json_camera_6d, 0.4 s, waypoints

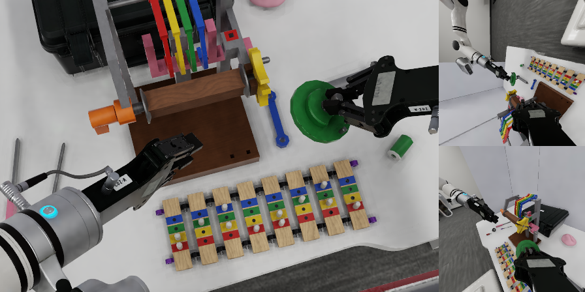R 131 -50 659, -78 6 62, 29 -85 45, 11. L -37 7 604, 61 -39 69, -42 57 70, 21. Camera 822, 0 -34 -94
{"right": {"position": [0.131, -0.050, 0.659], "rotation": [-0.549, -0.531, -0.646, 0.289, -0.845, 0.450], "gripper": 0.011}, "left": {"position": [-0.037, 0.007, 0.604], "rotation": [0.671, 0.718, -0.184, -0.421, 0.574, 0.703], "gripper": 0.021}}

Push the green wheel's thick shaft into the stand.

{"right": {"position": [0.127, -0.040, 0.645], "rotation": [-0.512, -0.543, -0.666, 0.257, -0.837, 0.484], "gripper": 0.000}, "left": {"position": [-0.012, 0.007, 0.604], "rotation": [0.620, 0.766, -0.171, -0.450, 0.525, 0.723], "gripper": 0.020}}
